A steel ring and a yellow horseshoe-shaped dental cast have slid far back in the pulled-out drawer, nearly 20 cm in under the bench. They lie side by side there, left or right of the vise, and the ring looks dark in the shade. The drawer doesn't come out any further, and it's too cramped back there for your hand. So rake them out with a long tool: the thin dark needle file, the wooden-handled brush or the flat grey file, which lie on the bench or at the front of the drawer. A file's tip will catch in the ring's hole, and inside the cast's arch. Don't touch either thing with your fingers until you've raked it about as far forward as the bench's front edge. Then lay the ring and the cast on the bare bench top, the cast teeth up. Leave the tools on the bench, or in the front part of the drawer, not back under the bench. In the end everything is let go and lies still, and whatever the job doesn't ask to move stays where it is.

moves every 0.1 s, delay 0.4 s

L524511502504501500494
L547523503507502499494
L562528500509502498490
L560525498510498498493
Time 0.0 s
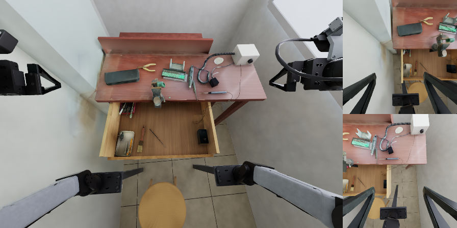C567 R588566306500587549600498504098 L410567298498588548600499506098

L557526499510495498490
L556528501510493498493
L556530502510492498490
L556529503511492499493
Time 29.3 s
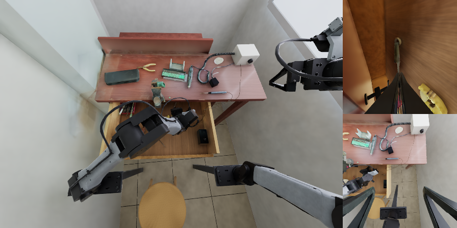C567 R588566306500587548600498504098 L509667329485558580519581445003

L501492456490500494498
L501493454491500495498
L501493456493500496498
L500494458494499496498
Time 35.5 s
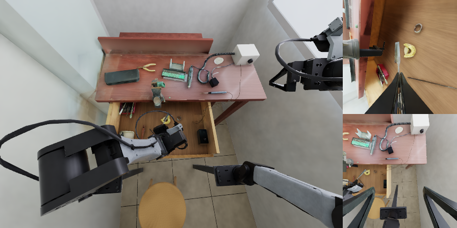C567 R588566306500587548600498504098 L489653296494568573545567442003

L469489487498494484498
L468488487499494482498
L473490488498495485498
L480489489499493485498
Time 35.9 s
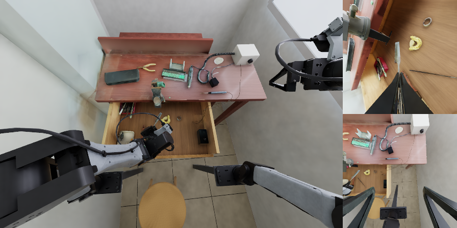C567 R588566306500587548600498504098 L478649293497567574558561447003

L485487490500491483498
L486483492501488481498
L489482495502486480498
L492481498503485479498
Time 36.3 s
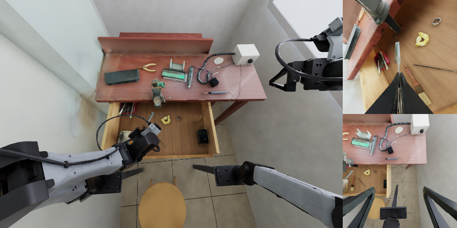C567 R588566306500587548600498504098 L468645291501566575570553453003

L492479499504483480498
L491478501504482480498
L494474503505482479498
L499472509506482478498
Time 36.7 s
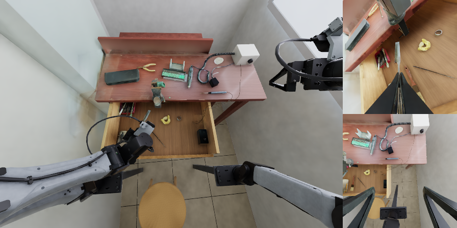C567 R588566306500587548600498504098 L466639290503563578584541464003

L503471514507482477498
L502479526507485481498
L500488535507489485498
L499495531505494491498
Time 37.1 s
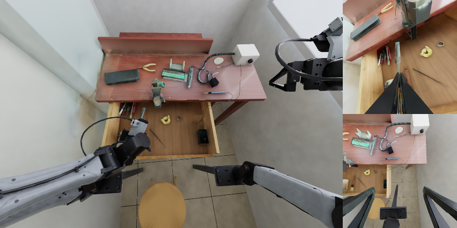C567 R588566306500587548600498504098 L463634291499561580594528480003

L501504529502499495498
L505507532502501496498
L507508534501502497498
L508509535501503497498
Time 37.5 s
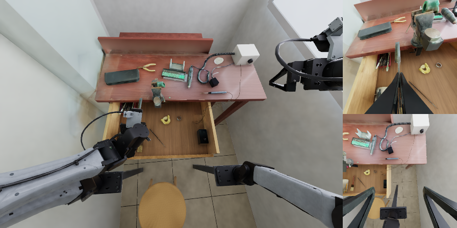C567 R588566306500587548600498504098 L463629301495553585599511499003

L509508537502503496498
L510508536502503496498
L509509531501504496498
L510507526501504496498
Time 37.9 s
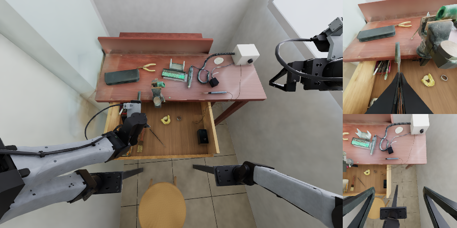C567 R588566306500587548600498504098 L462631313493549587600506504003

L510506521501504497498
L510504517501504497498
L509503514501504497498
L508501509500504498498
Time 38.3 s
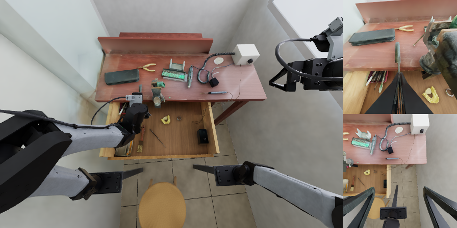C567 R588566306500587548600498504098 L462635325493546588600502507003

L508502506500504498498
L508503505500504499498
L507505505500504499498
L507505505501504499498
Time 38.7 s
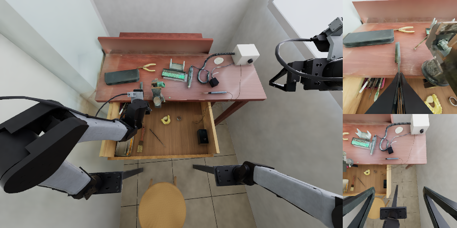C567 R588566306500587548600498504098 L463637330493545589600501507003

L507505506501504499498
L507504505500504499498
L507502503500504499498
L507499502500504498498
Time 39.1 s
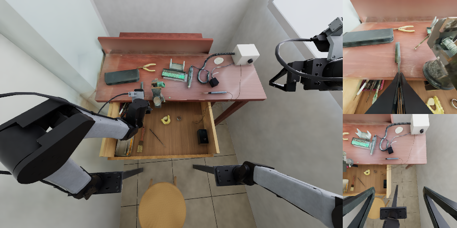C567 R588566306500587548600498504098 L463639331494544589600501507003

L507499501500505499498
L507499501499505499498
L507499500499504499498
L506499500499503499498
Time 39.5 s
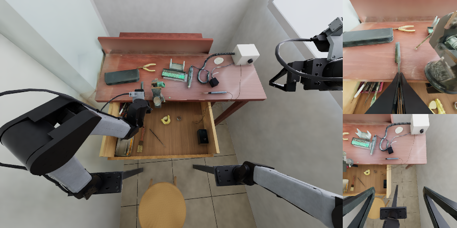C567 R588566306500587548600498504098 L463640332493544590600501507003

L505499500
L503499499
L502499499
L502499499
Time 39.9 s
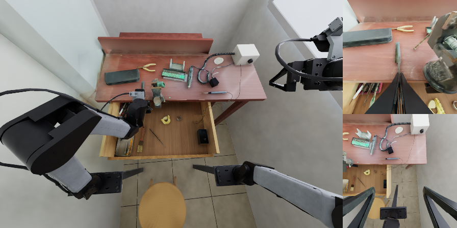C567 R588566306500587548600498504098 L463640333495544590600500505003

L502499499
L502499499
L501499499
L501499499
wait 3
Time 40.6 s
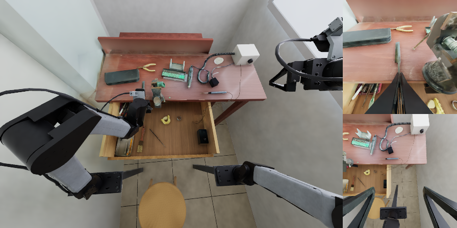C567 R588566306500587548600498504098 L464640333496544590600500504003

hold
hold
hold
L499499499501500500534
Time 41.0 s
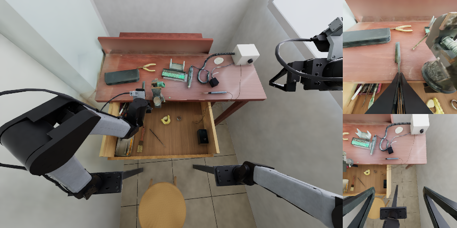C567 R588566306500587548600498504098 L464640333497545589600500504003

L499499499501500500534
L499500499501499500520
L498500499
L497500499
L497501499
L499498484
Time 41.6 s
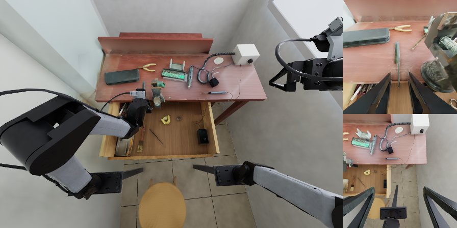C567 R588566306500587548600498504098 L465640333498545589600500503036

L501494470
L510496455498499500500
L517499450496498498500
L521505448494496498500
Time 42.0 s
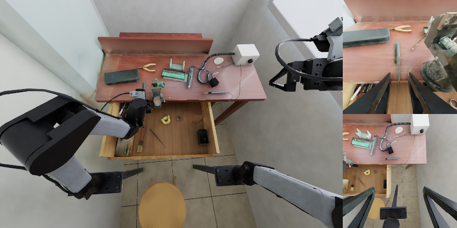C567 R588566306500587548600498504098 L464640332498545589600500503036

L521506449495494497500
L525508458496493495500
L528511467496492494500
L538516483497492493500
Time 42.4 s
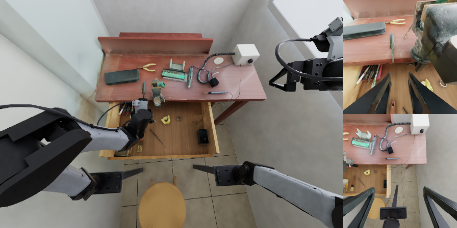C567 R588566306500587548600498504098 L471641314500552586600504497036

L549520495497492493500
L551529499495493495506
L552532500494494496506
L552533504494495496505
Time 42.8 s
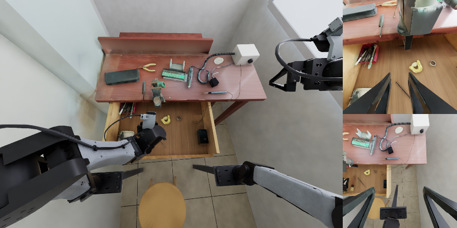C567 R588566306500587548600498504098 L481646300500559581600504498036

L552534507493496496500
L546534513493497496500
L542533518492498497500
L534530519493498498500
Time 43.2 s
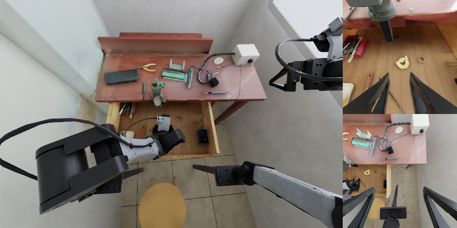C567 R588566306500587548600498504098 L498655300497565576600503501043

L528528519493499499500
L519525519494498499500
L514523518495498500500
L509520513496499501500
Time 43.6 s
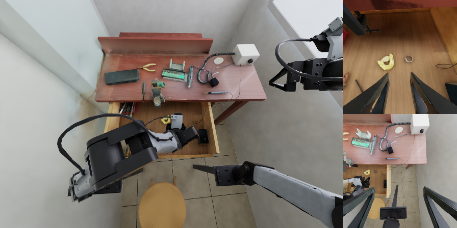C567 R588566306500587548600498504098 L513664304499570571600500502044

L506518509497499501500
L501515505
L499513503
L497512503
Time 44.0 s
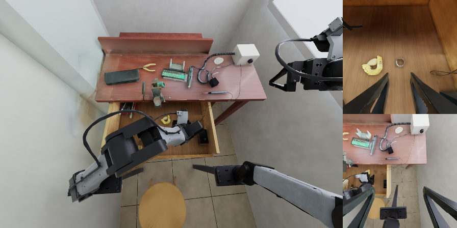C567 R588566306500587548600498504098 L519668310499573568600498503044

L497512503
L497512503
L497512503
L497510502
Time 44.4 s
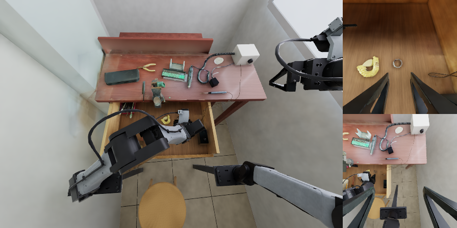C567 R588566306500587548600498504098 L520669310500574567600498503044

L498506501
hold
hold
hold
hold
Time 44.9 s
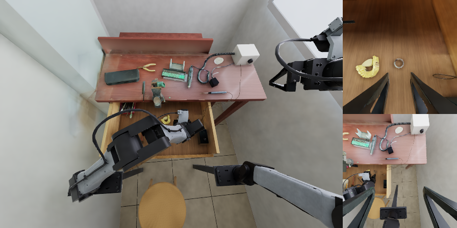C567 R588566306500587548600498504098 L519672311498575566600500503044

hold
L499509507
L498516512
L497516512
L497515511
L501510510
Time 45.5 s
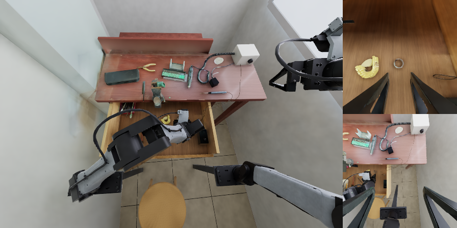C567 R588566306500587548600498504098 L520672311498575567600500504044

L503508509
L501508508
L501506505
L502505504
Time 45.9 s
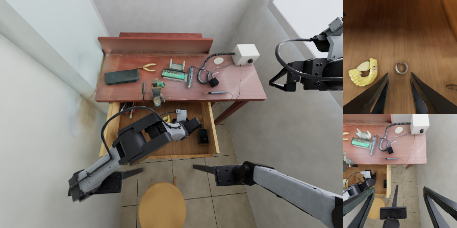C567 R588566306500587548600498504098 L518678315497575566600500505044

L503505505
L503505505
L501506506
L501505504
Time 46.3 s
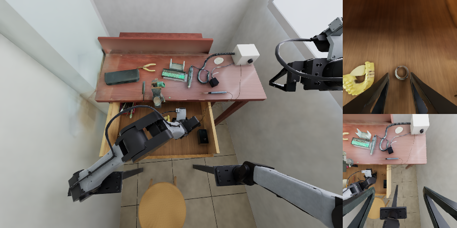C567 R588566306500587548600498504098 L518680317497575566600500505044

L502502502
L503500501
L502499501
L502499500
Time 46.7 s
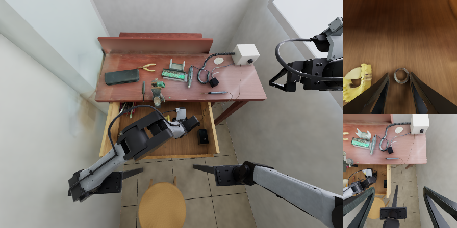C567 R588566306500587548600498504098 L518683319497575566600500505044

L502499500
L501500500500501500474
L501500500500501500474
L500500500500501500488
L500500500500500500491
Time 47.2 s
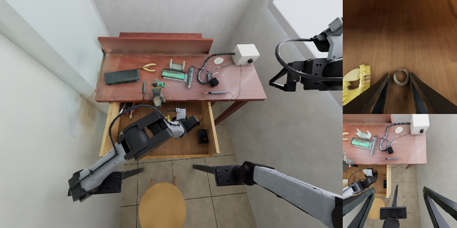C567 R588566306500587548600498504098 L518683319497575566600500504044

L499500499500500501491
L499500499500500501491
hold
hold
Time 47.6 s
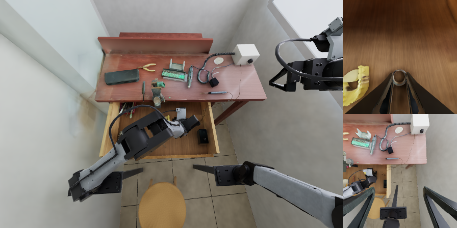C567 R588566306500587548600498504098 L519682319498575566600499503028

hold
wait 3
L500485494
L499471489
L503454488501502499490
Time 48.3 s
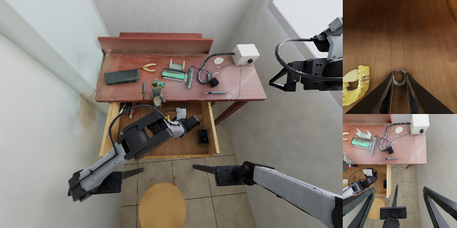C567 R588566306500587548600498504098 L518683319498575566600500503028

L512438491502504497490
L523423497503508494490
L528418501503511494490
L527420501502514495490
L527424499502516496490
L530423500502517496490
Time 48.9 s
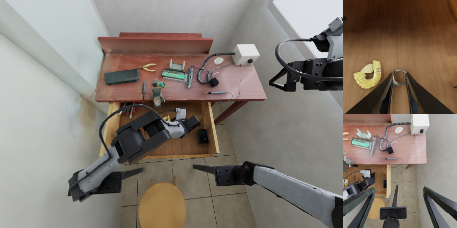C567 R588566306500587548600498504098 L518671316497576565600504500028

L533419501502517495490
L529435502502513493490
L527441508503512493490
L524447514502512495490
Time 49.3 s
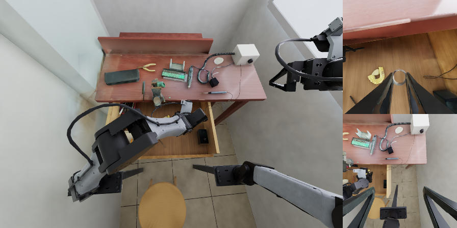C567 R588566306500587548600498504098 L522653316504577564599505488028

L522455526501509495490
L519461539502506494490
L512476538501503495490
L507499536
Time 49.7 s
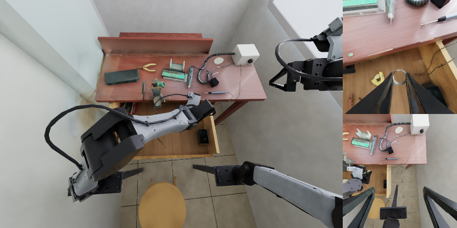C567 R588566306500587548600498504098 L529639317512577563597505476028

L507510533498503500490
L509508533499503499490
L507509527
L506509519500502498490
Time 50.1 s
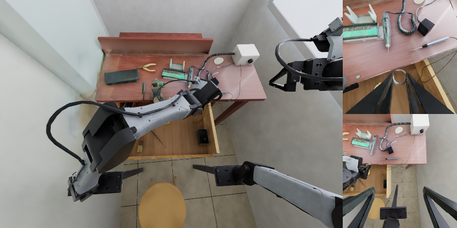C567 R588566306500587548600498504098 L533629330517574565596501473028

L506510512500502498490
L507509508500502497490
L507507506500502497490
L505504506501501497490
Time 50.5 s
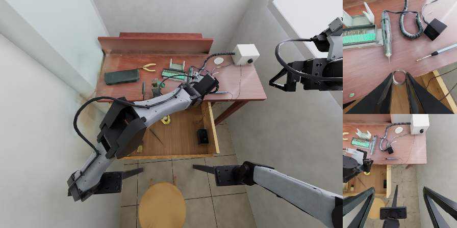C567 R588566306500587548600498504098 L533634339516575563596502472028

L505504506501501497490
L504505505500501497490
L502507505
L502509504
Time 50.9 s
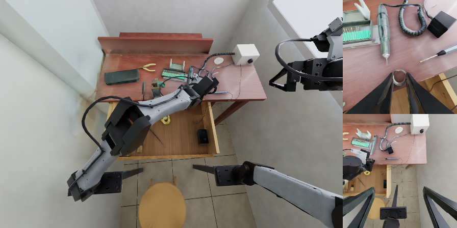C567 R588566306500587548600498504098 L534639340517576563596502471028

L502506504
L502503503
L502502502
L502501502
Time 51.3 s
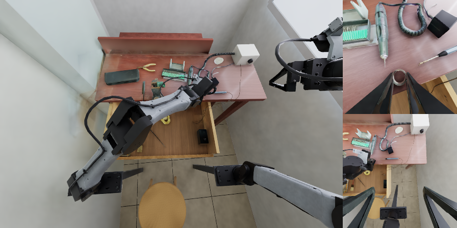C567 R588566306500587548600498504098 L535640341518575564596502471028

L502501502
L502501502
L501501502
hold
hold
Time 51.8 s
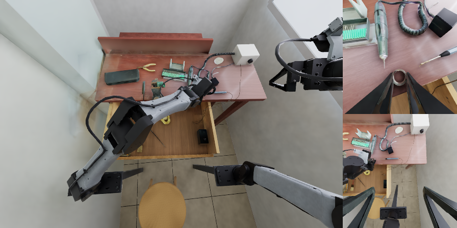C567 R588566306500587548600498504098 L535641341518575563596501471028

hold
hold
L500501500500500500515
L500501499500500500515
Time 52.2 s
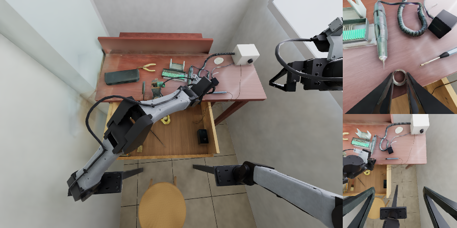C567 R588566306500587548600498504098 L535641342519575563596500471028

L500501499500500500509
hold
hold
hold
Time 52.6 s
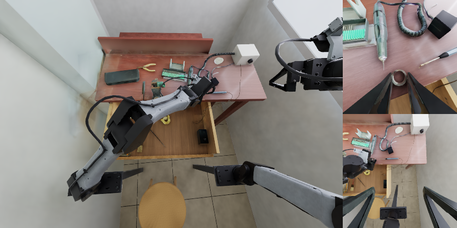C567 R588566306500587548600498504098 L535641342520575563596500470042

L499488493
L499475486
L499470473
L500464463
L503466451502499498500
L504469446504499496500
L495477454505492495508
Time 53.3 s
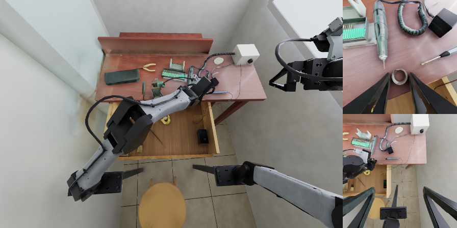C567 R588566306500587548600498504098 L534641340518577562596501470042

L485485464506485496508
L475495476507478496513
L469499484509474496510
L467501487510473495515
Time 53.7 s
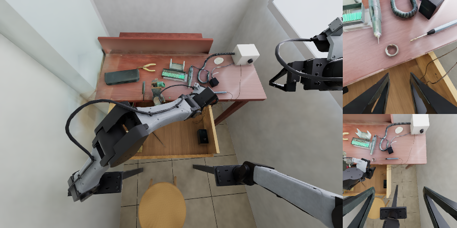C567 R588566306500587548600498504098 L534640322519578560595502468046

L467499488511472494511
L467500488511472494514
L468502489511472494510
L468508490510473496512
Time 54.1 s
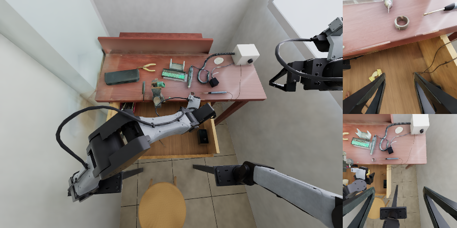C567 R588566306500587548600498504098 L525648314504577564599506487064

L468516492510473497508
L469527495509475498500
L470535498509476499500
L475531501508479499500
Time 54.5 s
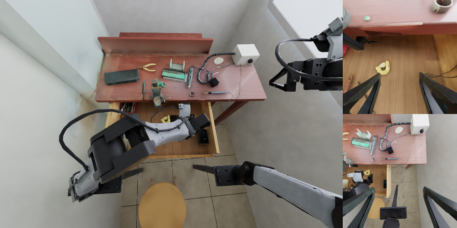C567 R588566306500587548600498504098 L515652310489573568599503513082

L481524505509482499500
L491513508509485497500
L494507511509487497500
L495502510508490498500
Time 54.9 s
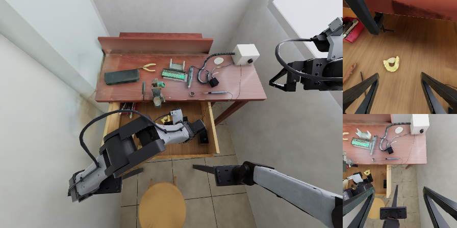C567 R588566306500587548600498504098 L505666307471570565593505535086

L496499509507493498500
L498496507506496499500
L500493507506497499500
L500493506505498500500
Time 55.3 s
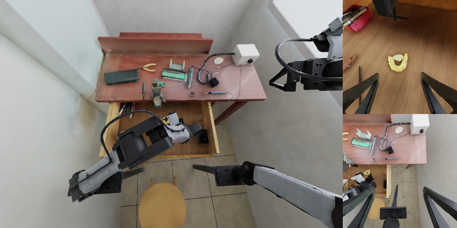C567 R588566306500587548600498504098 L502673308464568564588503547086

L500492506505498501500
L500493506505498501500
L501492506505498500500
L500494505504499500500
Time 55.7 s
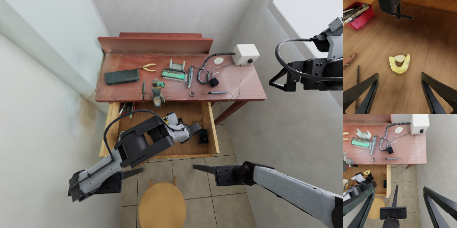C567 R588566306500587548600498504098 L501673308463568564587502549086

L499495503
L499497502
L500498501
hold
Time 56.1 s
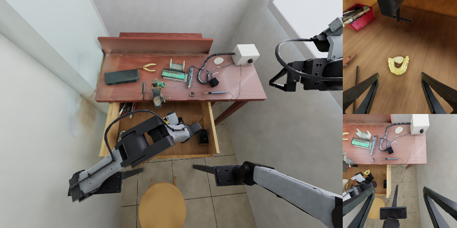C567 R588566306500587548600498504098 L501672309462566565587500550086

hold
hold
L496506507500501500500
L492512512
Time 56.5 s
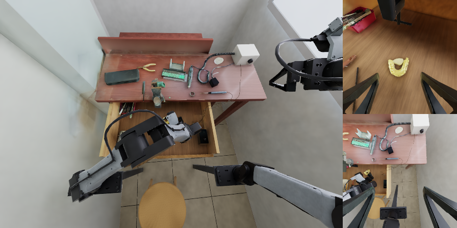C567 R588566306500587548600498504098 L501672310462565566587500550086

L488513510499502503500
L483518506498503506500
L484520502497504507500
L485519501497504507500
L486517501497503506500
